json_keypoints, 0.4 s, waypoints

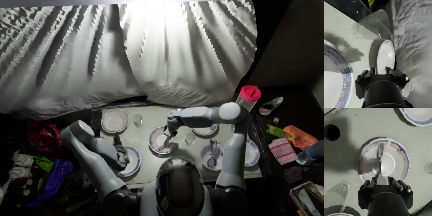R 471 -2 78, 11 14 -98, 54 82 18, 35. L 491 355 77, 81 22 -54, 52 15 84, 31. Camera -107 46 1352, 54 -1 -84, -4 -100 -1
{"right": {"points": [458.0, -19.0, 195.6, 456.2, -24.7, 72.7, 486.0, 20.4, 82.4]}, "left": {"points": [393.2, 328.7, 141.6, 504.0, 358.7, 98.4, 477.5, 351.1, 55.3]}}

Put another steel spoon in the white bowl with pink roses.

{"right": {"points": [429.0, 1.9, 153.0, 424.4, -3.2, 30.0, 454.8, 42.3, 39.5]}, "left": {"points": [393.2, 328.6, 141.6, 504.3, 358.7, 98.8, 477.2, 350.9, 54.8]}}
